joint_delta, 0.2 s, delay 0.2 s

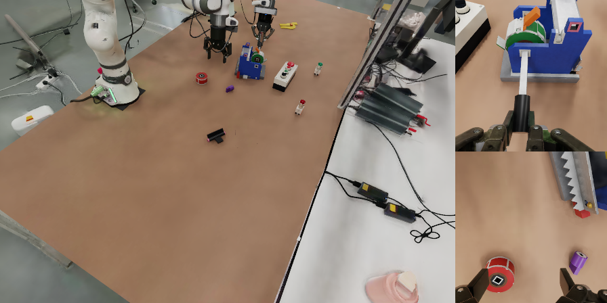R joints 42 10 12 -133 -18 135 -21, 312 -154 104, 10 -20 -97, 99 0 10, 88. L joints -60 15 18 -137 -101 159 124, 425 155 90, 18 -58 -79, -95 -33 2, 20. Camera 859 -1163 863, -24 55 -80, 88 47 6

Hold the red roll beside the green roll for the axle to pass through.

R511467519421445504411500 L500499500498501501499480
